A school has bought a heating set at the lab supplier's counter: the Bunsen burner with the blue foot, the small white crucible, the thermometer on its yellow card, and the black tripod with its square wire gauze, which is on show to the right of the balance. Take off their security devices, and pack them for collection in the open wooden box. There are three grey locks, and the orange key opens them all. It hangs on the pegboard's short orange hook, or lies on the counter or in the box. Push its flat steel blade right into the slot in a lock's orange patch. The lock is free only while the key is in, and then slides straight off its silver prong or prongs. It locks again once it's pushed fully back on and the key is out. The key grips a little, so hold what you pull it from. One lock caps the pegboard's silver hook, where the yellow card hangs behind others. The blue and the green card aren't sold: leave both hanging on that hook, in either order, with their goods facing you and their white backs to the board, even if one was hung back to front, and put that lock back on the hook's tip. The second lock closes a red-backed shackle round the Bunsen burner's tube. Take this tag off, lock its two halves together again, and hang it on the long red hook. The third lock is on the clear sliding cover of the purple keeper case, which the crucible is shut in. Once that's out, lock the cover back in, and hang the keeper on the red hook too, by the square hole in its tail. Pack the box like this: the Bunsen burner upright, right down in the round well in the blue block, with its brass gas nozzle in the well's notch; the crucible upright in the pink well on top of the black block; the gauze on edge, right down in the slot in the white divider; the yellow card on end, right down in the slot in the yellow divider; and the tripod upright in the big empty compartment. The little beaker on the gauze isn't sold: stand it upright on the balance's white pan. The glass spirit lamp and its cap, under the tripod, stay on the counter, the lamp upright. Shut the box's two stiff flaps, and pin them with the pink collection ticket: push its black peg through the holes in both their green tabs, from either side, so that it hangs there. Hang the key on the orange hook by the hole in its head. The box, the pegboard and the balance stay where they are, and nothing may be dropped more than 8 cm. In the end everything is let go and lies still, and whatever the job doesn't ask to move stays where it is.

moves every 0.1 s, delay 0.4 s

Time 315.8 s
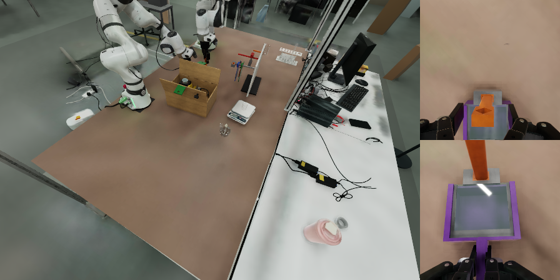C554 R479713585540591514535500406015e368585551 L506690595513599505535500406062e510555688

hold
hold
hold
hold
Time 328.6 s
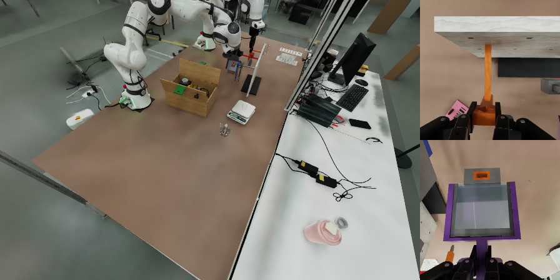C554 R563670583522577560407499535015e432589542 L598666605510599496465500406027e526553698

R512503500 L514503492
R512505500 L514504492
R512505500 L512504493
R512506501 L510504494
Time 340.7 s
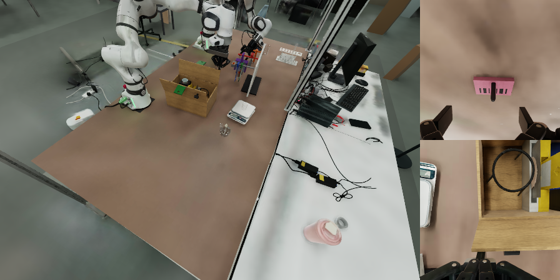C554 R527661512497600500407498536000e414579544 L590703642443575465554502416088e549564691

R481526468
R482530471
R485534477
R488536481
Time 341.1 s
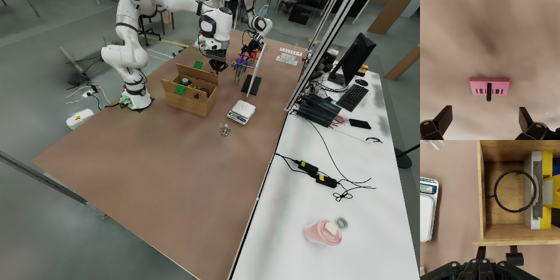C554 R523663501498600499407498536000e413578543 L592703641444575464554500416088e550565691

R491535487
R493532490502500498500
R495526494502500498500
R497521496502500498500
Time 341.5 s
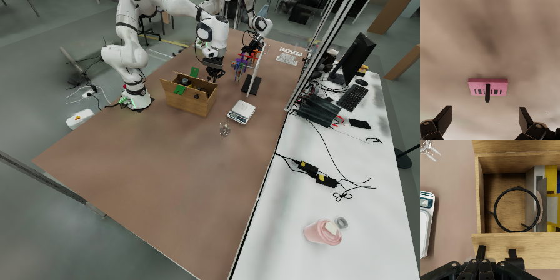C554 R519670493498600498407499536000e413578543 L592703641444574464554500416088e550565691

R498514497502500498500
R498509498501501497500
R498506498501501497500
R498505498501501497500
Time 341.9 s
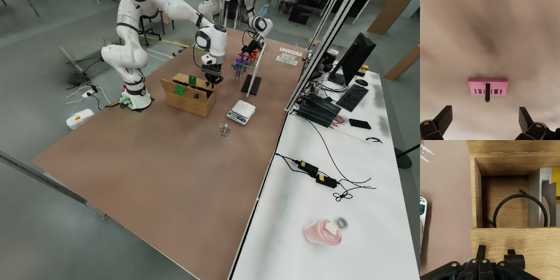C554 R518679491497600499406498535000e415579543 L592703641444574464554500416088e550565691

R498504498
R498504498
R497504498
R497504498
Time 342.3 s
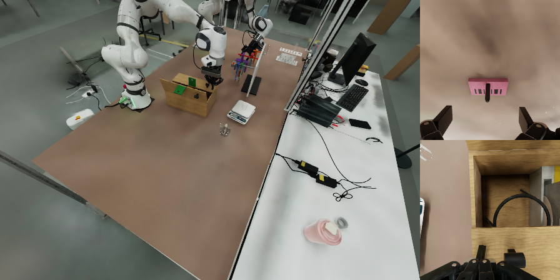C554 R518680491497600499407498536000e416579543 L592703641444574464554500416088e550565691

R497504498
R497504498
R497503498
R497504498
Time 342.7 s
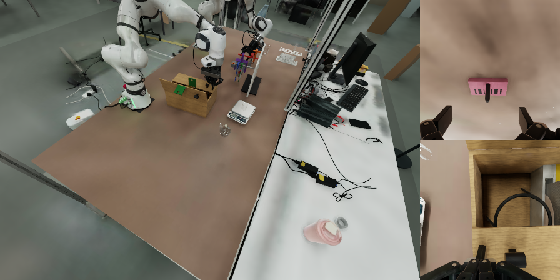C554 R518681490499600500407499536000e416579543 L592703641444574464554500416088e550565691

R497504498
R497503498
R497503498
R497503498
R497503498
R496492498 L496507498
R496481497 L492514495
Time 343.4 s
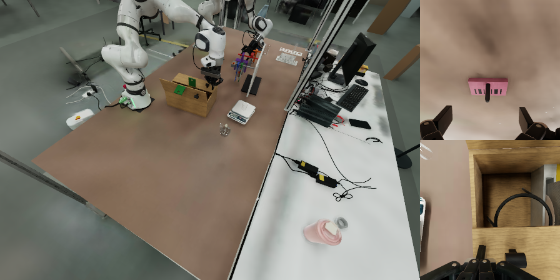C554 R518681490499600500407499536000e416579543 L592703641444574464554500416088e550565691

R493457490 L488523492
R490435484 L486531490
R485419478 L489535492
R483412475 L493536494
R483417476502499503500 L498532497
R484425478502499503500 L501529498
R484441478501499503500 L503521499
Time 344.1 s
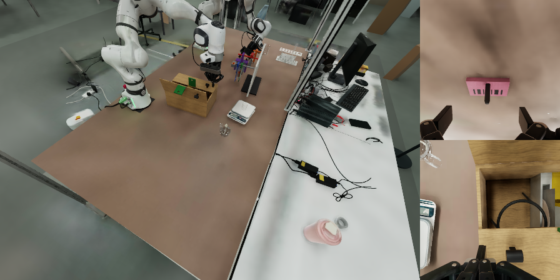C554 R518670487502600499407502537000e413577543 L589707639443573463554500416088e551566690

R484453478501499504500 L504516498
R479469469500499504500e497484481 L505511498
R475480459500499504500 L506509497
R470488445501499504500 L505509497
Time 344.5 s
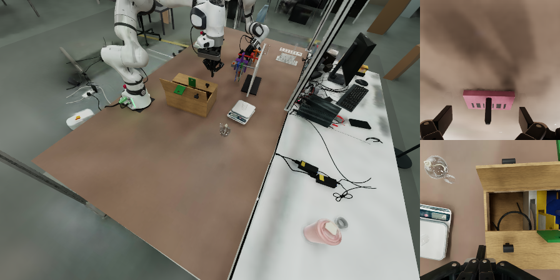C554 R515647478503600500407503537000e409572539 L586714638442573463554500416088e553569687

R466494434501500504500 L505509497
R467499434501500503500 L504509498501501498460
R471502438 L503507498501501499460
R477512453 L502504499501500499460
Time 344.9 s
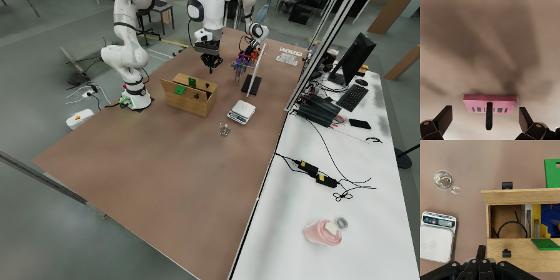C554 R511638469503600499407503536000e409568535 L586715639442573463554500416088e554570686

R482520465 L501502499500500500460
R486537478e502493486 L500500500500500500460
R489551486498499503500e504495488 L499500501500500500460
R491556492498499504500 L499500501500500500460
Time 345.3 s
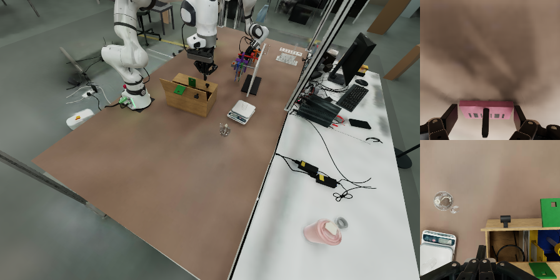C554 R503638450502600501407501536000e411565529 L587717638443574464554500416072e554571685

R492555494499500504500
R493542495 L499489501
R495531495 L499478501
R501515505 L495466496498502498490
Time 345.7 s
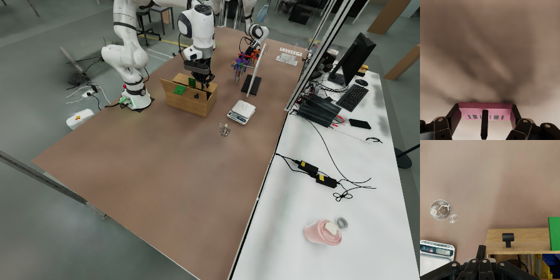C554 R501648444502600501407502536000e412563525 L588717638444574464554500416068e555571685

R506504515 L491455493496504497490
R511497525 L477448483490511493490
R514494533 L463446475484517489490
R515493538 L448443464478524483490
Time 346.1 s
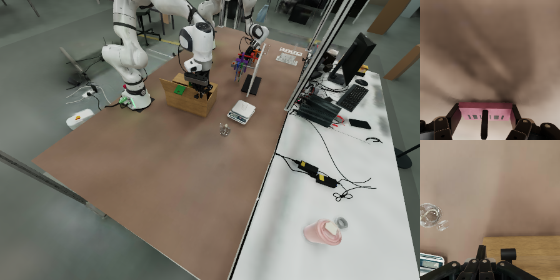C554 R499662444499600500406499535000e414562523 L588716637444574464554499416068e554570686

R515493540 L439442456473528479490
R514498541 L434442450470531475490
R512502541499503501500 L432443449469532473490
R511508539499503502500 L433445450469533471490
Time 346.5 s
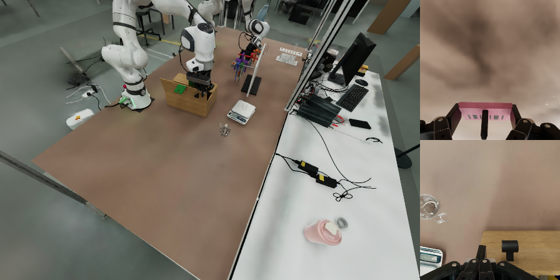C554 R502663450500600501406500534000e413563524 L585705629446575461543485411068e547564689

R510513536499503502500 L435447451469533470490
R510519532498503502500e502508511 L437449451470533469490
R509523527498503501500 L438451450470533469490
R508526522498503500500 L439454449471533467490
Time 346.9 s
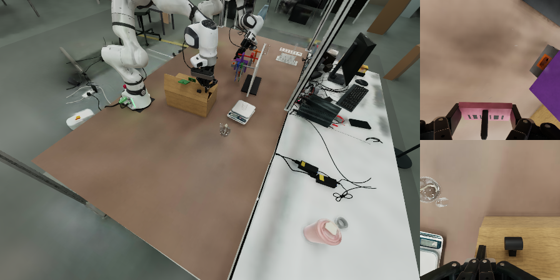C554 R507664461501600501406500533000e411564527 L567690610450575456506452413068e534556695

R506529517499504500500 L439456448471533466490
R504529510499504501500 L439459447472534465490
R502527504499504501500 L440459445473534464490
R501521500499504501500 L442460440474533464490
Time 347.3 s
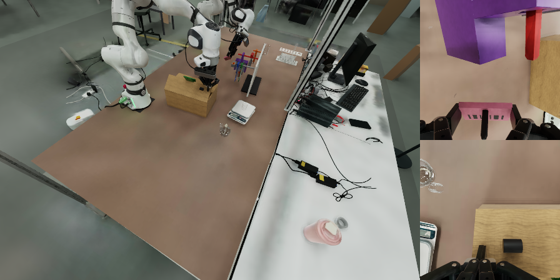C554 R510670471500600501406500533000e412565529 L548677591457574448460433438068e522552701

R501516498499503501500 L444462437474533463490
R501509497499503500500 L448468438477531465490
R501505497 L452476440479528467490
R501503497 L462483446483523472490
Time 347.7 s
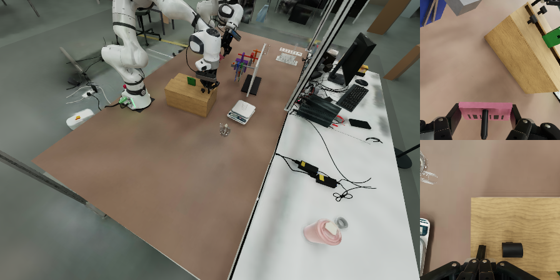C554 R511678476500600501406500533000e413567530 L528665573464572441421443478068e516551701

R500503497 L469487452485520475490
R500503497 L479491462489515482490
R500503497 L485492470492511487490
R500503497 L493494480495506492490
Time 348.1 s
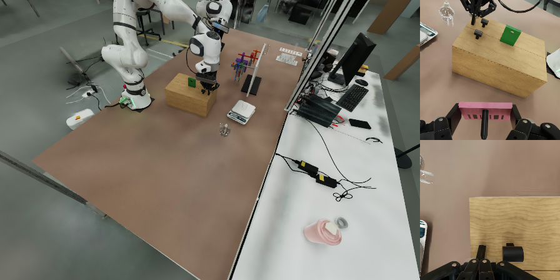C554 R511681476500600501406500534000e415567530 L511655557470569434405475517068e512552696

R500503497 L498495488497503496490
R500503497 L500496493
R500503497 L501496496
R500503498 L501495497
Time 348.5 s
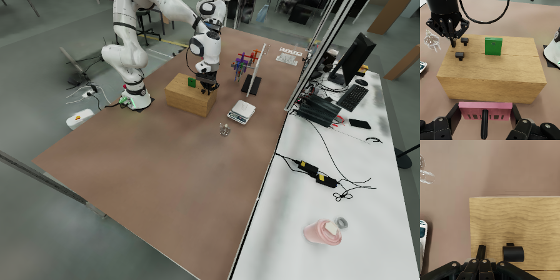C554 R512681476500600501406500534000e415567530 L503653547473568432406497534068e511554689

R500503498 L501495497
R499503498 L501496497
R499503498 L501498498
R499503498
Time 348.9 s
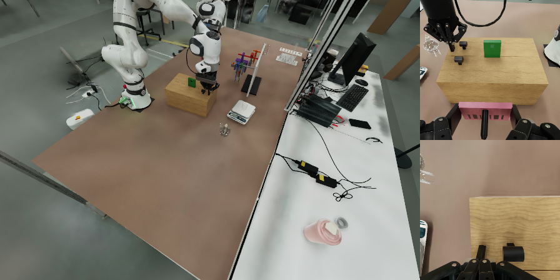C554 R512681476500600501406500534000e415567530 L502653545473567431407499536068e512555688

R499503498
R499503498
R499503498
R499503498
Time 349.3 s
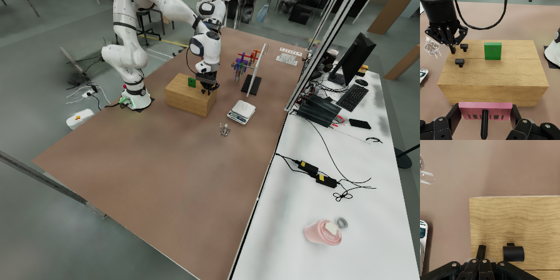C554 R512681476500600501406500535000e415567530 L502652544473567431407500536068e512555688

R499503498
R499503498
R499503498
R499493496 L495499489
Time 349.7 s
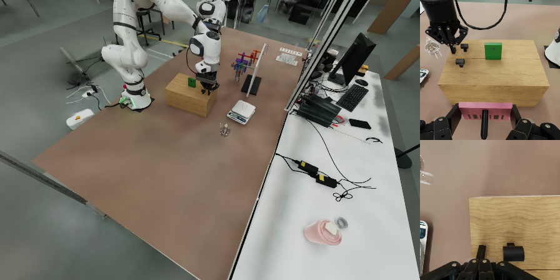C554 R512681476500600501406500535000e415567530 L503652544473567431407500536068e512555688

R498483495 L490499477
R494472487 L481500453
R489463479 L473502433
R479457465 L466504415
R470455453500498503500 L464506403
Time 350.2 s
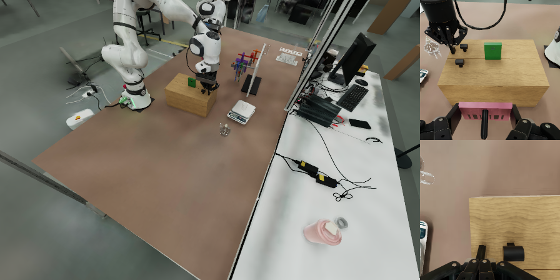C554 R512681476500600501406500535000e415567530 L502652543473567431407500537068e512556686

R462454441500497503500 L464507398
R456454434501497503500 L464507397
R454454432501497503500 L466506405
R453455433502496503500 L469504412
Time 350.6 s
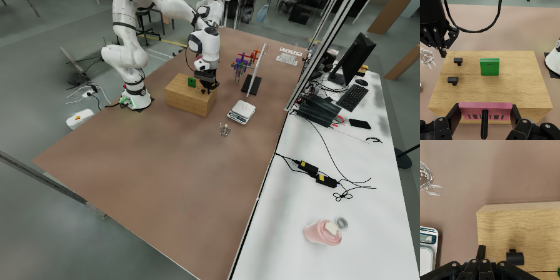C554 R510673468502600499408502538000e413566529 L494650527472567432407500538068e511562676

R456459438502496504500 L474506427
R460462442503496504500 L477509439
R467467452503496504500e496484468 L482513456
R472470460504496503500e495484468 L485517469
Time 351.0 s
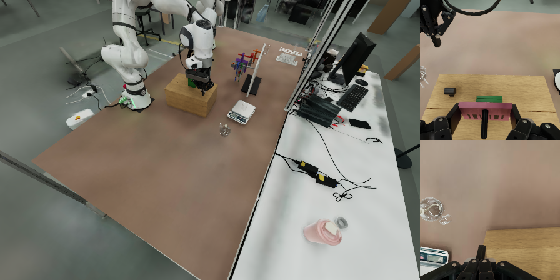C554 R501659446503600498408503539000e411563526 L485652501473567431407499536068e505578658

R479476472504497503500 L488512481
R483481480504497503500 L490506489
R487487489504497503500 L491500494
R489491495503496503500 L491497497
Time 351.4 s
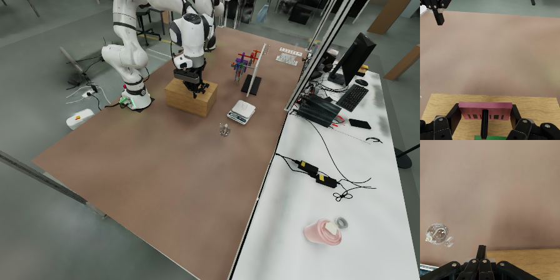C554 R490649428502600497408503538000e412561521 L480655486473567431406499535068e501594647

R489494498503496504500 L492497499
R489494500503497504500 L495499500
R489494500503497504500 L498502501
R490494500503497504500 L501503501
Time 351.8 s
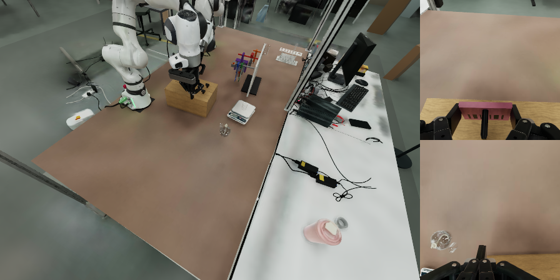C554 R488645422503600498408503539000e411558516 L479658482473566430406499535068e500601644

R492495499502497502500 L502503501
R495497499 L502501501
R498499500
hold
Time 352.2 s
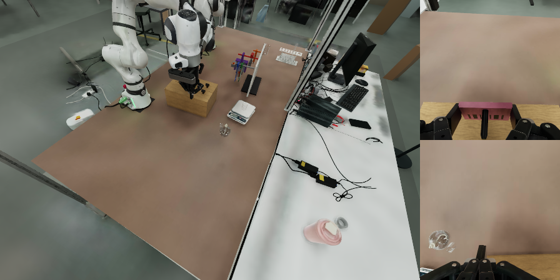C554 R487645422501600498407502538000e411558515 L477657481473567431407500536068e499601644

R501501502
R501500503
R501500502
hold
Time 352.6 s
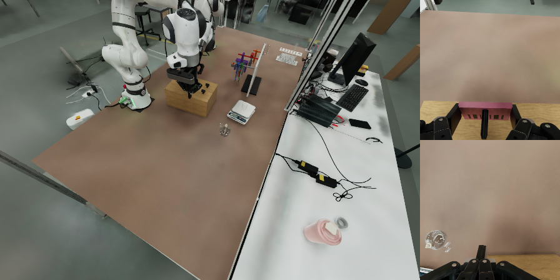C554 R485644421500600500407500536000e410557514 L477657481473567431407500536068e499602644

hold
hold
R498500499
hold
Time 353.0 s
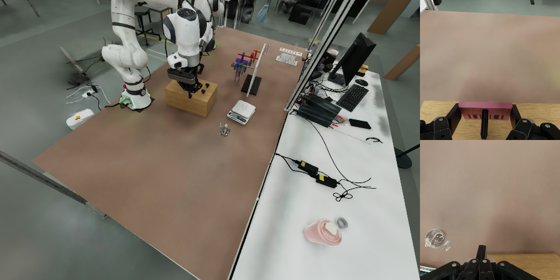C554 R485644421500600501406500535000e410557513 L477657481473567431407500536068e499602644

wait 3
R493501511505501499500 L498508501
R488501522510501497500 L497517502
R480501539517501493500 L496527502
R477500552523501490500 L496535500
R474500559526500488500 L498536499
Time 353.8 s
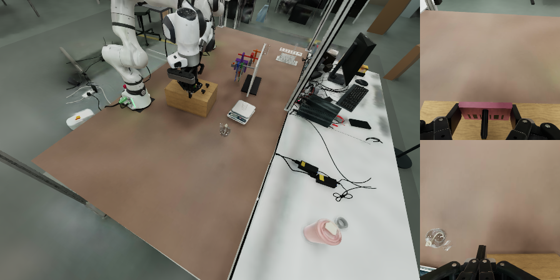C554 R485643422500600501406500535000e410557514 L477657481473567431407500536068e499602644

R473500562527500487500 L499534499
R473500563527500486500 L501527499497500499490
R474500564527500486500 L502521500497500499490
R476500560525500486500 L503513499497500499490
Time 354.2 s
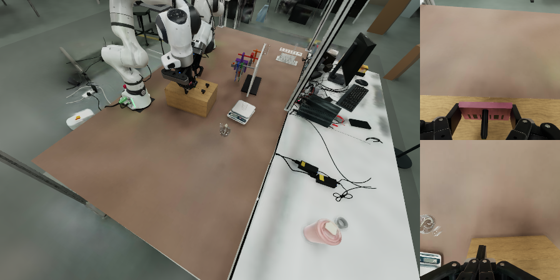C554 R479643432504598518407497536000e405557515 L476663483472568432407498536068e499603643

R479500556523501487500e479504514 L503508499
R484500544518501489500e483503512 L502505499
R490499535514501491500 L502504498
R497499522508501493500 L501504499
